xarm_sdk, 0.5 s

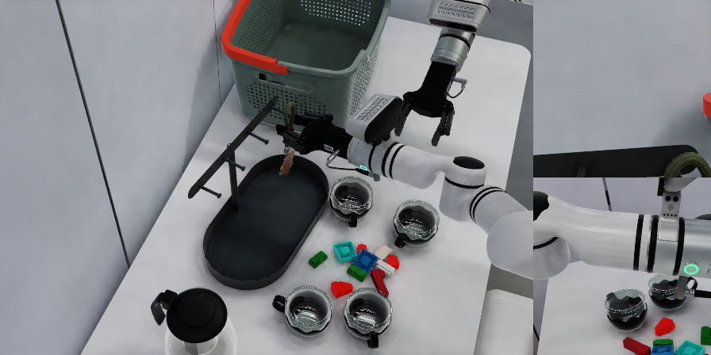R 319 -71 160, 10 92 -38, 97 -17 -15, 58. L 529 -9 165, 92 -30 -24, -31 -95 -1, 24. Camera 271 814 1060, 22 -60 -77, -94 -34 0
right.set_servo_cartesian([319.2, -70.9, 160.2, -158.0, -65.8, 60.0])
right.set_gripper_position(850)
left.set_servo_cartesian([529.2, -8.6, 164.9, -177.8, -76.1, -20.4])
left.set_gripper_position(349)

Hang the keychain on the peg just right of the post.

left.set_servo_cartesian([502.3, 20.1, 165.4, -179.7, -75.9, -18.3])
left.set_gripper_position(0)
